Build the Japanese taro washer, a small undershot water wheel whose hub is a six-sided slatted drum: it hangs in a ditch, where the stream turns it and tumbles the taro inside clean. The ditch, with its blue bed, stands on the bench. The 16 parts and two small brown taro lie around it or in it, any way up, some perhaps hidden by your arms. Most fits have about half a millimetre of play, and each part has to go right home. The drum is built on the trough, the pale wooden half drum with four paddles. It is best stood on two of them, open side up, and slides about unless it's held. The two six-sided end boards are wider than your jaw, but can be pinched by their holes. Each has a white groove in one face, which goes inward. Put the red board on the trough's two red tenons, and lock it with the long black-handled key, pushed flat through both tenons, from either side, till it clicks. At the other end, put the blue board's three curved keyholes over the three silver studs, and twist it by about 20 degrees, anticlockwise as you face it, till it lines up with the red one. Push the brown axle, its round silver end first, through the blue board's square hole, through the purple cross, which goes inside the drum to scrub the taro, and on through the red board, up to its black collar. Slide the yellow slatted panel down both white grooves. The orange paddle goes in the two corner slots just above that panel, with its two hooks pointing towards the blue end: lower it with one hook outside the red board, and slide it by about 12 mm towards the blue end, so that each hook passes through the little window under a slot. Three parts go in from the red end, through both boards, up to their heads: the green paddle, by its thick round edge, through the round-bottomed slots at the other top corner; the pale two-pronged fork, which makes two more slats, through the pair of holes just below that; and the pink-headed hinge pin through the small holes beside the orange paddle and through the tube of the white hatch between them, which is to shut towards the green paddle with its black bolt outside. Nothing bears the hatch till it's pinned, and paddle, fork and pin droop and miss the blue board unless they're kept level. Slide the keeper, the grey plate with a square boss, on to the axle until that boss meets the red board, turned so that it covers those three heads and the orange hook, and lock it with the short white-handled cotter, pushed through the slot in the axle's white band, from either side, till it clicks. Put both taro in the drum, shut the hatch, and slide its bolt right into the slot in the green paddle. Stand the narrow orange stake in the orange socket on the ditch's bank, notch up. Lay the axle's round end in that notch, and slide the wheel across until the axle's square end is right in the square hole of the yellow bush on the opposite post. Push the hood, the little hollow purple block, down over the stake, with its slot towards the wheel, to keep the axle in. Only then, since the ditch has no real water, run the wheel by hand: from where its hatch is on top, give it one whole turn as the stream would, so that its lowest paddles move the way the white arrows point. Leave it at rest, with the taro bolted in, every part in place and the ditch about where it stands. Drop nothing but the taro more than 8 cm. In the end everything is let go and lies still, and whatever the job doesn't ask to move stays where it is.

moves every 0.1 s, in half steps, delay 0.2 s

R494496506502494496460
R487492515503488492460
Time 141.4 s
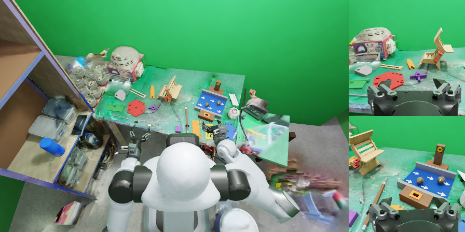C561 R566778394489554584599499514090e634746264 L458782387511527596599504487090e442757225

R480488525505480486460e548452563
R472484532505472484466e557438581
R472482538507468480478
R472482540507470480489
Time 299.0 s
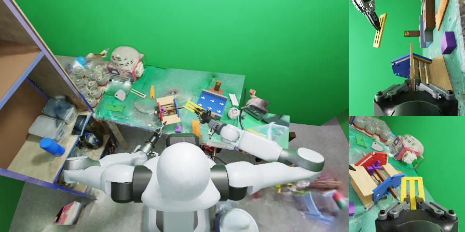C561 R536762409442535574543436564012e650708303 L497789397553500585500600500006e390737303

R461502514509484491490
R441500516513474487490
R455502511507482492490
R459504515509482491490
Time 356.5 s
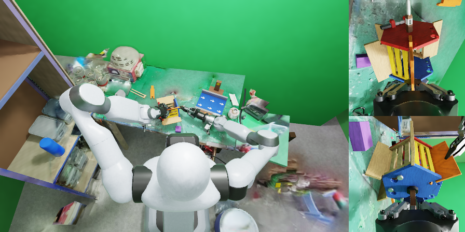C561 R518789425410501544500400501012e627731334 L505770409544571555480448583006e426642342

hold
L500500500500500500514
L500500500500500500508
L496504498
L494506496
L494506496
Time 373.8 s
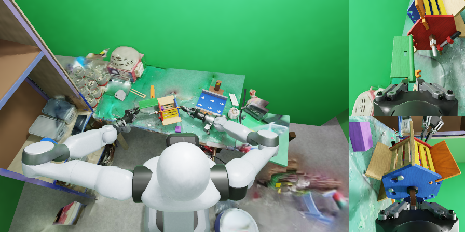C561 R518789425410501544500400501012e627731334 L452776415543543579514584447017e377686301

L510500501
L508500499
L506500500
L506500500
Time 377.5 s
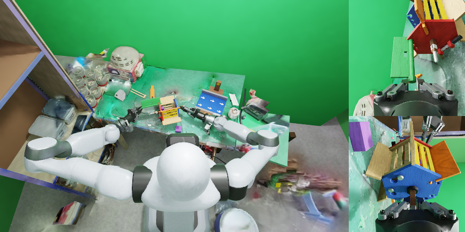C561 R518789425410501544500400501012e627731334 L456776416545542579513584448017e378685306

L524502506
L529500508
L537500508
L545498507
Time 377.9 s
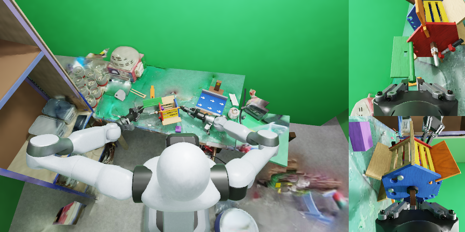C561 R518789425410501544500400501012e627731334 L460777418546543578513584447017e380685310

L547498507
L545498507
L545498507e512510525
L530498502e505510514
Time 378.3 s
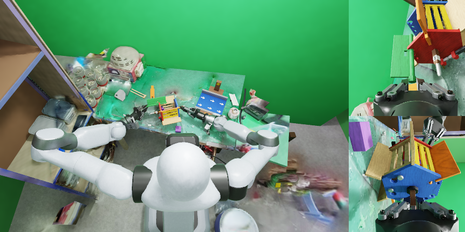C561 R518789425410501544500400501012e627731334 L467777420546543578513584447017e382685316

L526498500
L528500502
L530498502
L522498501
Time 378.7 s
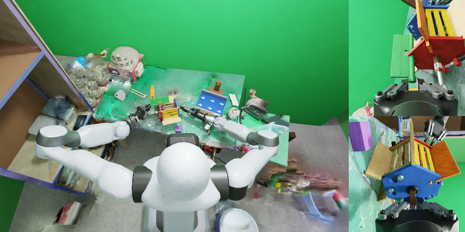C561 R518789425410501544500400501012e627731334 L472777421546542578513584447017e384686319

L520500501
L522500501
L522500503
L520498503
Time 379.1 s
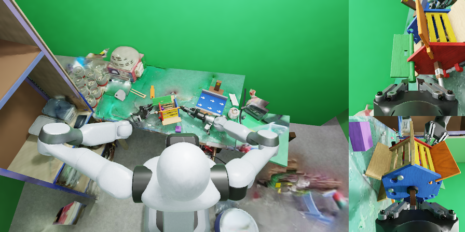C561 R518789425410501544500400501012e627731334 L475777422546542578513584447017e385686322

L514498501
L508500499
L506500500
L506500498
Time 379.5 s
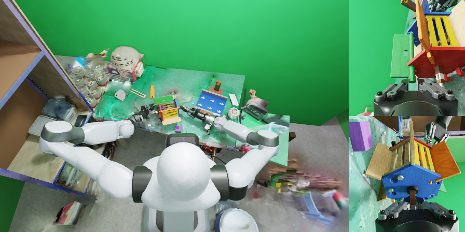C561 R518789425410501544500400501012e627731334 L477777422546542578513584447017e386686324

L506500498
L506500500
L506500500
hold
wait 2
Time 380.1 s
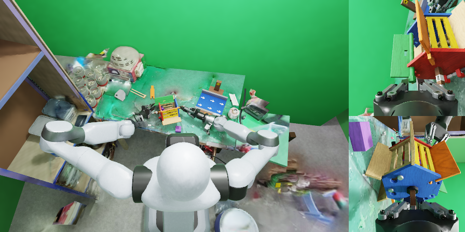C561 R518789425410501544500400501012e627731334 L477777422547542578513584447017e386686324

L500500500498500500490
L500500500498498500490
L502500500498496500490
L504500500496496500490
L502500500496496502490
L502500500496496502490
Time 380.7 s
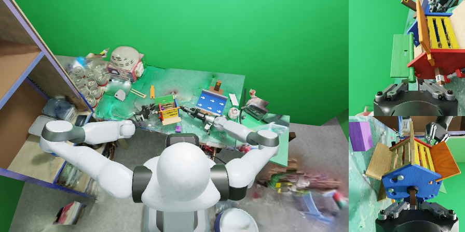C561 R518789425410501544500400501012e627731334 L477777423545543578514583446017e387686325

L502500500496496500490
L502502500498494500490
hold
hold
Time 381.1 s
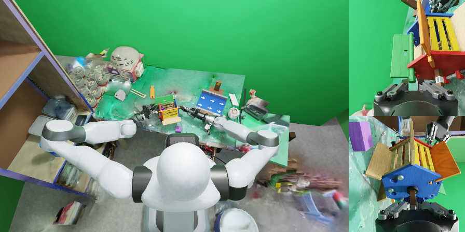C561 R518789425410501544500400501012e627731334 L478777423543545578515582445017e387686325

hold
hold
hold
hold
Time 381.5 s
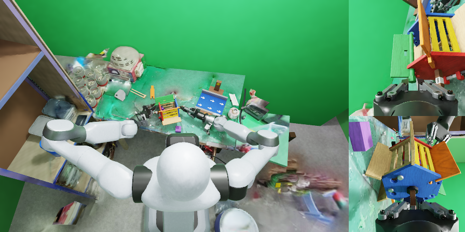C561 R518789425410501544500400501012e627731334 L478777423542545579516582445017e387686326

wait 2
L502500500
L504500502498502500490
L508500501
L510500503
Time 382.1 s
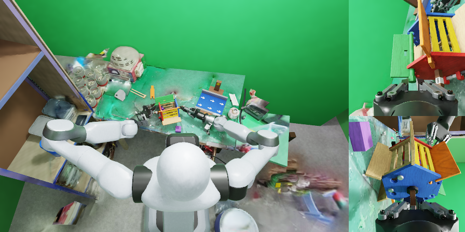C561 R518789425410501544500400501012e627731334 L478777423542545579515582444017e387686326

L506500502
hold
hold
hold
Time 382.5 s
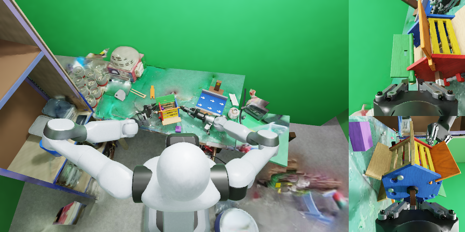C561 R518789425410501544500400501012e627731334 L479777423542546578515581444017e388686327

L506500502500500500507
L510500503
L512500501
L514500501
L514500501
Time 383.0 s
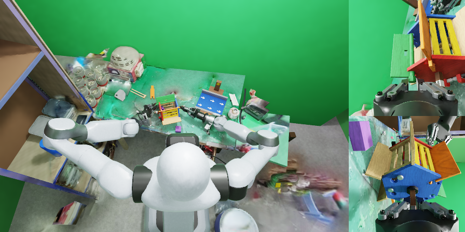C561 R518789425410501544500400501012e627731334 L480777423542546578515582444017e388686328

L514500501
L506500502
hold
hold
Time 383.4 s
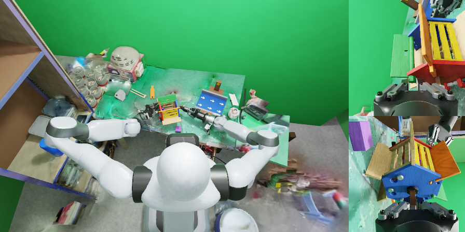C561 R518789425410501544500400501012e627731334 L483777424542546578515581444017e389686329

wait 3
R498500498500500500514 L500500500500500500514
R498500498500500500513 L500500498500500500507
R500500500500500500511
R504502504
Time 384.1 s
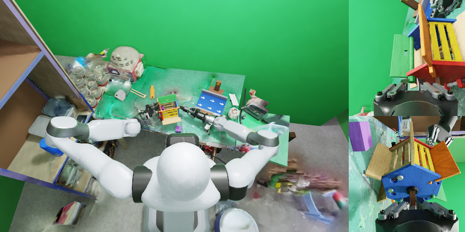C561 R518789425410501544500400501017e627731334 L483777424542546578515581444023e390686330

R504502504
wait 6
R516500495 L493492488
R529500488 L484486475
R541500477 L478482469498498498519
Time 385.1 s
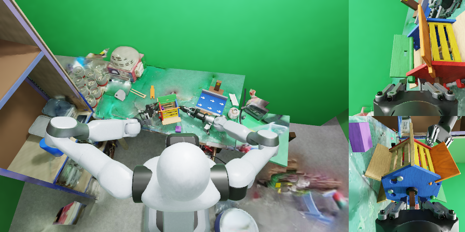C561 R518789425410501544500400501024e628731333 L482776423542546578515582444025e388686328

R542500469 L478480467498496498519
R530494460498502502500 L479482487498488494513
R511488455498504502500 L482488503497482490500
R494480440500506502500 L479486515497478488500
